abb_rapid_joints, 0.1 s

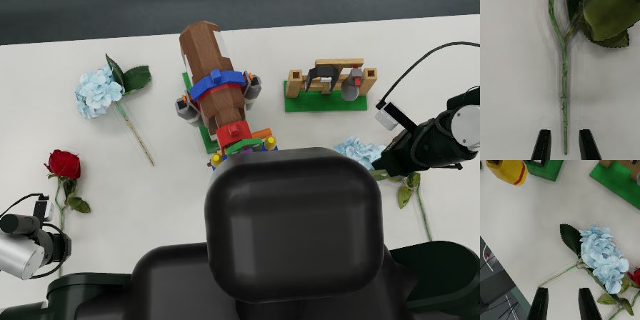R joints -63 -102 83 -114 -125 35 -123, 251 -286 225, 1 48 -87, 59 -71 -38, 29. L joints 1 80 -37 -99 57 32 66, 142 452 52, 6 0 -100, -6 -100 0, 26. Camera 60 26 1192, 22 -2 -98, -8 -100 0
T_ROB_R: MoveAbsJ [-63.2,-101.7,82.5,-114.4,-125.3,35.4,-123.1], vmax, fine, tool0;
T_ROB_R: g_MoveTo 29.0;
T_ROB_L: MoveAbsJ [1.2,79.8,-37.3,-98.8,57.3,32.1,65.8], vmax, fine, tool0;
T_ROB_L: g_MoveTo 25.6;

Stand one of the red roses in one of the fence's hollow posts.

T_ROB_R: g_MoveTo 28.6;
T_ROB_L: MoveAbsJ [-2.0,75.2,-39.3,-93.0,58.4,32.4,69.5], vmax, fine, tool0;
T_ROB_L: g_MoveTo 24.1;
